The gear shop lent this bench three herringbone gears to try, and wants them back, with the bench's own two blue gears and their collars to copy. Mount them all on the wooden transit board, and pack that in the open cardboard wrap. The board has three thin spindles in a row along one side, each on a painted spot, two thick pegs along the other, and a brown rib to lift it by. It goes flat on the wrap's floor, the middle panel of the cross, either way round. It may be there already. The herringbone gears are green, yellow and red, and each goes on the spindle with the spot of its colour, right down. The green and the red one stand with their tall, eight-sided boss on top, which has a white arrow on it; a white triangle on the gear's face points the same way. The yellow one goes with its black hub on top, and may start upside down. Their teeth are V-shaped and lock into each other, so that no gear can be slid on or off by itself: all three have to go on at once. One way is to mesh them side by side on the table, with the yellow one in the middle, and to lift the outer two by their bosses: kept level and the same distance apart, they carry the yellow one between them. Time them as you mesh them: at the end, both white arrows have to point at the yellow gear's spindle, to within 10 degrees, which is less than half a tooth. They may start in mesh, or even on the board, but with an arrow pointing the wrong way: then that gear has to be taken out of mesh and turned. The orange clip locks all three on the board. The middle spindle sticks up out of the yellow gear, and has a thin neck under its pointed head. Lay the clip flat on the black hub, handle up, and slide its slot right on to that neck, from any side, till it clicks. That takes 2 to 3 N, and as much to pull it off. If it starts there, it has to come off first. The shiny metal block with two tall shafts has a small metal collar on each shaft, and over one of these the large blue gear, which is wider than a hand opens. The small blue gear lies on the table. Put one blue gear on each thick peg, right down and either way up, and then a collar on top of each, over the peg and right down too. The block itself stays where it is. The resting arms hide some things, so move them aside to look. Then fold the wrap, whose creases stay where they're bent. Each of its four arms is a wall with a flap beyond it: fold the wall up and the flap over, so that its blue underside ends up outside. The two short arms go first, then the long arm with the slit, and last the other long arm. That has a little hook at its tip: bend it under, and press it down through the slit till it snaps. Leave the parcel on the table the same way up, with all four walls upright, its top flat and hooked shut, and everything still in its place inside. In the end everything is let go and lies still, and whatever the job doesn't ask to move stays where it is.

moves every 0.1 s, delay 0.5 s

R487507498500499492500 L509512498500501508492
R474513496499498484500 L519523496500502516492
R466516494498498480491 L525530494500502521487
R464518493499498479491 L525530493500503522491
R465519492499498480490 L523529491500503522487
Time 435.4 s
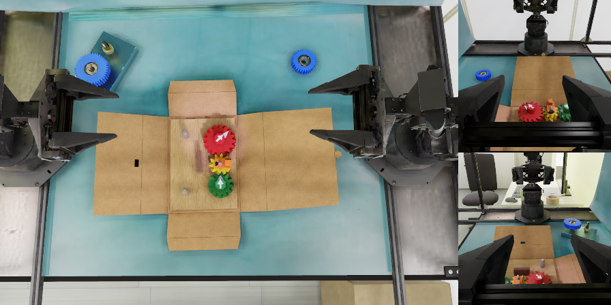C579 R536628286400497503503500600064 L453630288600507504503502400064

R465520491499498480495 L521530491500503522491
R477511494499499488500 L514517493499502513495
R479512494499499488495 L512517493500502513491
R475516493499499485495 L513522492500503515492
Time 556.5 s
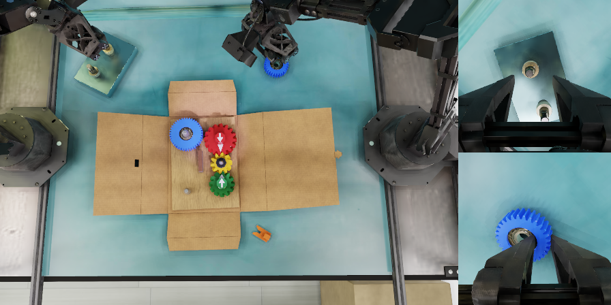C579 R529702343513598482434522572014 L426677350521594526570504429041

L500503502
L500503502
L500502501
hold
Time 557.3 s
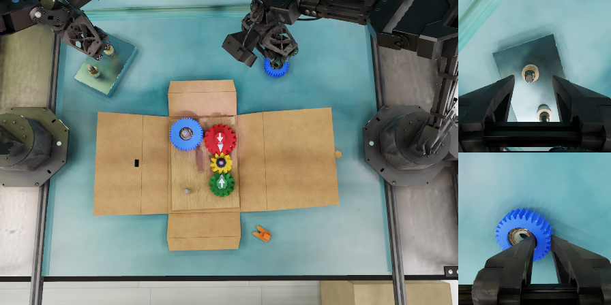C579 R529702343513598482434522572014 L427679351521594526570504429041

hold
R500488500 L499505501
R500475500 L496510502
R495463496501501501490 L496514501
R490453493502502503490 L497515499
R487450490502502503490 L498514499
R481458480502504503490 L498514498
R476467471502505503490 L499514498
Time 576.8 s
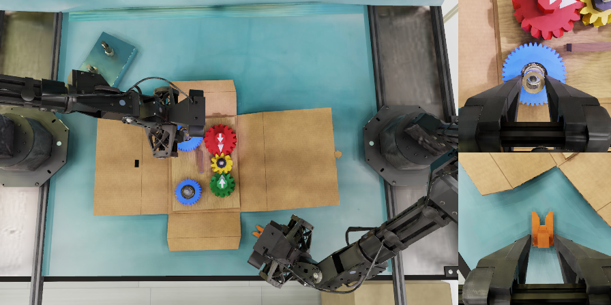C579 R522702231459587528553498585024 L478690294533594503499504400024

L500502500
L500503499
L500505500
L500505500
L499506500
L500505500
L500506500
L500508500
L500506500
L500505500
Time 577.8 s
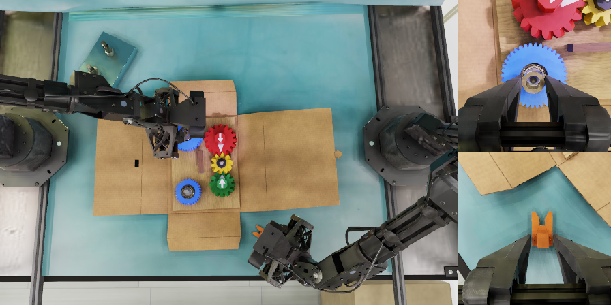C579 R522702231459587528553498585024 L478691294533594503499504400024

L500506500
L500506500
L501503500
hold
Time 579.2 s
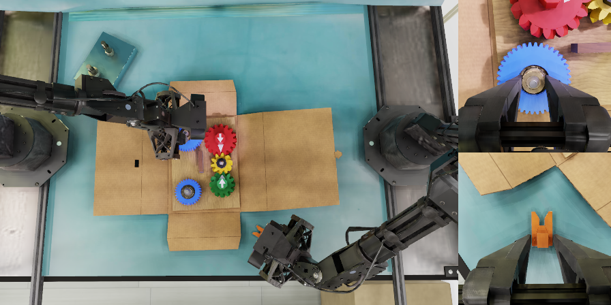C579 R522702231459587528553498585018 L478696295533594504500504400024

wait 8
L500500500500500500514
L500499500500500500514
L500500500500500500511
hold
L499494499
L499487499
L500481499
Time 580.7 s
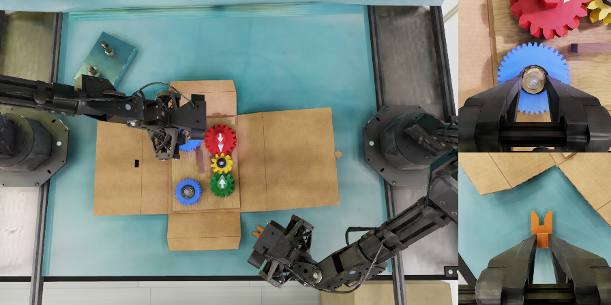C579 R522702231459587528554498584011 L478696294533594503499504400025

L503476501
L501471505500498498500
L498467507500497498500
L487472516500492499500
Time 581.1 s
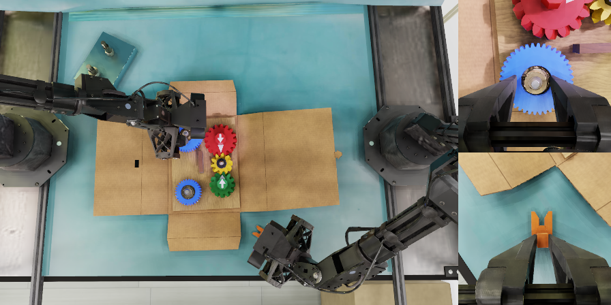C579 R522702231459587528554498584011 L478696295533594504500504400036

L477479524500488499500
L470488529500486500500
L466491530500486501500
L465492528500486501500
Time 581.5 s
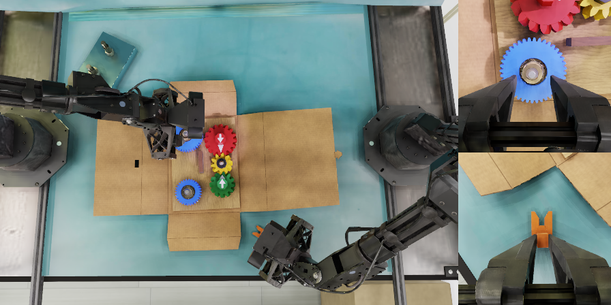C579 R522702231459587528554498584011 L477690294531595503499503400036

L464492528500485501500
L475495520501490501500
L475496520501490501500
L470496523500488501500
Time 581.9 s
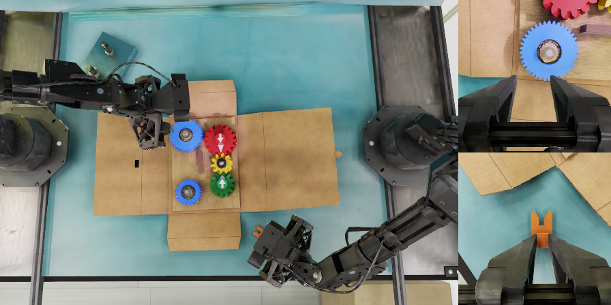C579 R522702231459587528554498584011 L469683300531595506511503401036

L465494528500485500500
L474497521500489501500
L474496519500489501500
L470496521500488501500
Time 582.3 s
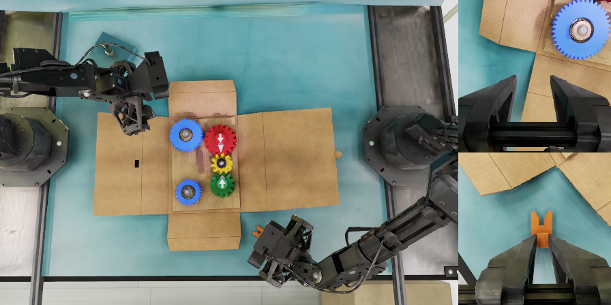C579 R522702231459587528554498584011 L459681308529595510525503403036

L464495527500485500500
L475497519500490500500
L474498518500490501500
L470497520500489501500
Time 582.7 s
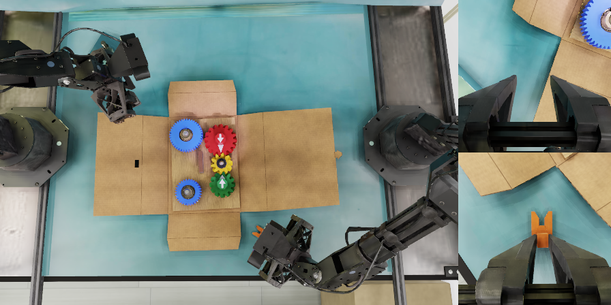C579 R522702231459587528554498584011 L450679315528595514536503407036

L464496526501486501500
L474498518500490501500
L476499516500491501505
L476500516500491501505
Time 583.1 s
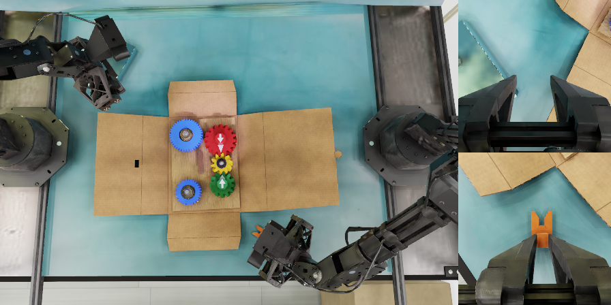C579 R522702231459587528554498584011 L439677322526595518549503413036

L475499517500490500500
L477499515500491500500
L481500511499493501500
L487502507499495501500
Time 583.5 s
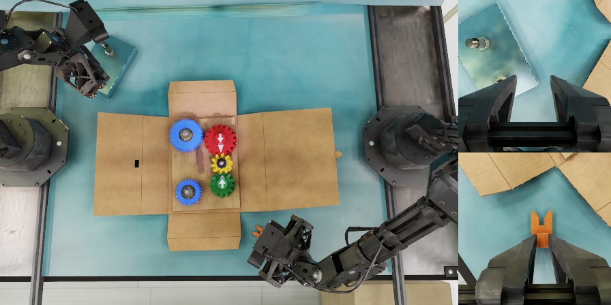C579 R522702231459587528554498584011 L430675328524594522559503419037

L492506505499497501500
L493509504
L493511504499497501500
L493512504499497501500
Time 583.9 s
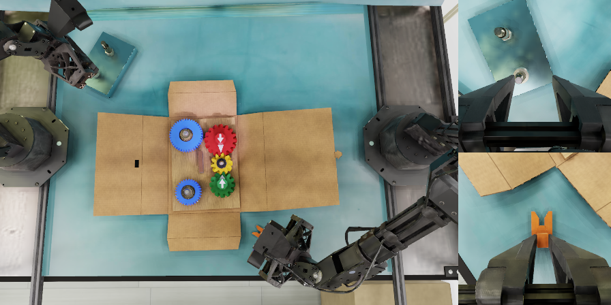C579 R522702231459587528554498584011 L422674333523594525566503425041

L494511504499497501500
L494511504
L494509503
L495507502
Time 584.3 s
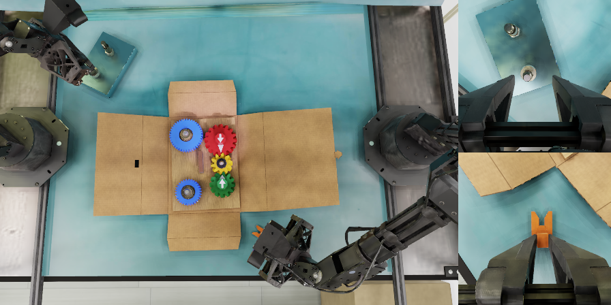C579 R522702231459587528554498584011 L420675335523594525568503427041

L496505502
L496504502
L496504501
L496504501
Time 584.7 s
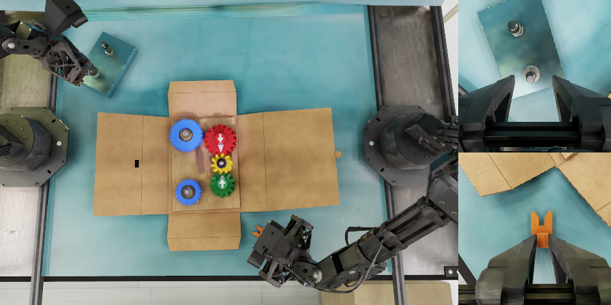C579 R522702231459587528554498584011 L419677336522594526569503428041

L497503501
L498502501
hold
hold
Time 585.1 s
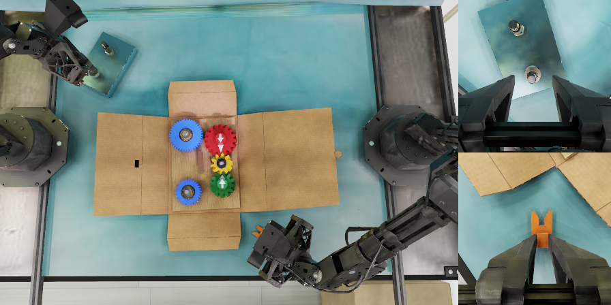C579 R522702231459587528554498584011 L419678336522594526569503428041

hold
hold
L500506499
L500511498
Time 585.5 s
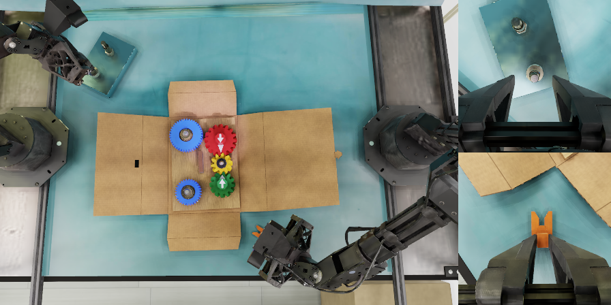C579 R522702231459587528554498584011 L418679336521594525570503429041

L500515498
L501518498
L501512499
L501510499
L502510499
L502511499
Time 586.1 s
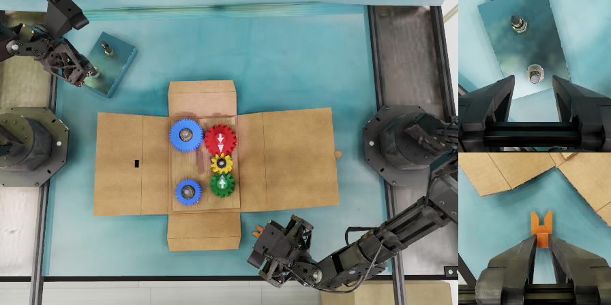C579 R522702231459587528554498584011 L418681336521595525570503429041

L502508499
L502506499
L501507498
L501508499
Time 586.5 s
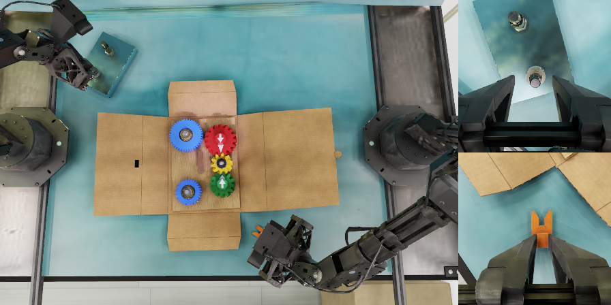C579 R522702231459587528554498584011 L417686336521595525570503429041

L502508498
L502506498
L501504498
L501501498
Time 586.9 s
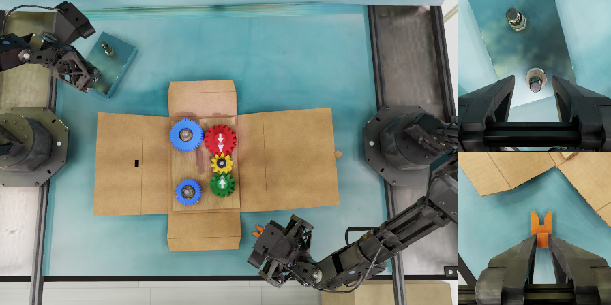C579 R522702231459587528554498584011 L418689336521595525571503429041

L501501498
L501500498
hold
hold
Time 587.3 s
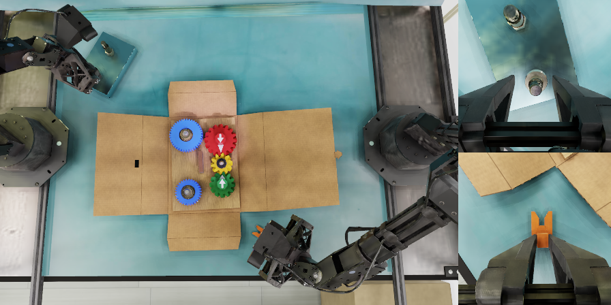C579 R522702231459587528554498584011 L418692336521595525571503429041

hold
hold
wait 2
L500500500500499500460
L500500501500499499460
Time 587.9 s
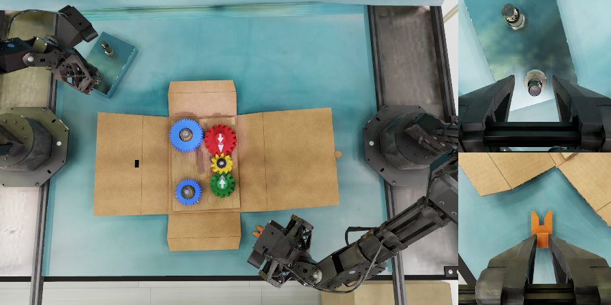C579 R522702231459587528554498584011 L418692336521595525570503429041

L500500500500500500473
L500500500500500500476
L500500501501500500476
L499500500500500500476
hold
